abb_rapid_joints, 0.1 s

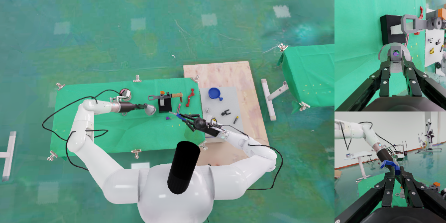R joints 52 -37 -86 52 22 -85 -53, 348 -63 384, 40 91 13, 91 -37 -19, 12. L joints -83 45 59 -46 69 70 -78, 475 178 205, 24 -61 -76, -3 -79 62, 22. Camera 55 30 1415, 30 -1 -95, -3 -100 0
T_ROB_R: MoveAbsJ [51.7,-36.7,-85.8,52.2,21.5,-84.6,-52.8], vmax, fine, tool0;
T_ROB_R: g_MoveTo 11.6;
T_ROB_L: MoveAbsJ [-83.0,44.9,59.4,-46.4,68.7,69.8,-77.6], vmax, fine, tool0;
T_ROB_L: g_MoveTo 21.9;

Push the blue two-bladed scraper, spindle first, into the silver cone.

T_ROB_R: MoveAbsJ [63.9,-32.6,-86.8,52.8,14.3,-84.7,-47.6], vmax, fine, tool0;
T_ROB_R: g_MoveTo 0.0;
T_ROB_L: MoveAbsJ [-83.0,39.8,57.9,-50.5,63.9,74.4,-85.4], vmax, fine, tool0;
T_ROB_L: g_MoveTo 0.0;
